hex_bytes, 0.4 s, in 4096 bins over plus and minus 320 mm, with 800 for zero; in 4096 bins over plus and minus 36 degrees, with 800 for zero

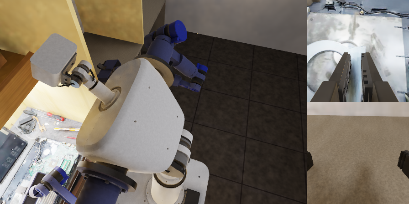R -355 993 884, -88 37 30, 31 -2 95, 82. L -565 1029 188, -61 79 11, 18 0 98, 10. Camera 1058, 0 83 55, 100 0 0

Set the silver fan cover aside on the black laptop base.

8008008008008008000008028017FE7FB808805BBC
